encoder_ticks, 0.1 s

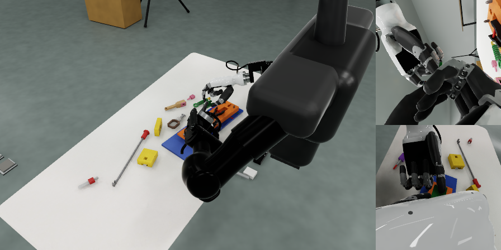R joints 1 -2 52 114 -135 20 -26, 345 -8 157, 13 77 -62, 95 8 30, 22, tips -36 124 220, -31 163 204, -40 120 158, -60 125 150, -80 130 142. L joints -30 29 -30 -102 -8 24 24, 350 -5 157, 46 -87 20, 27 -7 -96, 11, tips 36 131 220, 33 159 206, 41 123 159, 61 128 151, 82 134 144. Camera -118 796 841, 43 -62 -65, -82 -57 0
2065,2023,2643,3342,517,2278,1749,22,-36,124,220,-31,163,204,-40,120,158,-60,125,150,-80,130,142,1706,2383,1707,888,1954,2319,2319,11,36,131,220,33,159,206,41,123,159,61,128,151,82,134,144

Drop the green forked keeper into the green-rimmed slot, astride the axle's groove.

2065,2023,2643,3342,517,2278,1749,29,-36,124,220,-31,163,204,-40,120,158,-60,125,150,-80,130,142,1705,2383,1707,887,1954,2320,2319,0,36,131,220,33,159,206,41,123,159,61,128,151,82,134,144
